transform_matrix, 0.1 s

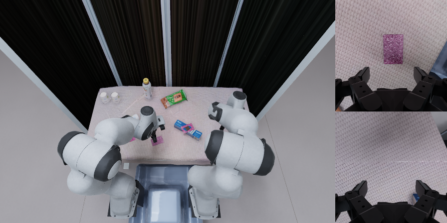R 397 -401 150, -1 0 -100, -85 53 1, 85. L 338 78 108, 0 0 -100, -94 -34 0, 77. Camera -160 -48 1256, 51 2 -86, 1 -100 -2
right matrix: -0.529 -0.848 -0.014 0.397 -0.848 0.530 0.003 -0.401 0.005 0.014 -1.000 0.150; gripper: 0.085
left matrix: 0.338 -0.941 0.004 0.338 -0.941 -0.338 -0.001 0.078 0.002 -0.003 -1.000 0.108; gripper: 0.077

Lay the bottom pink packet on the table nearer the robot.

done
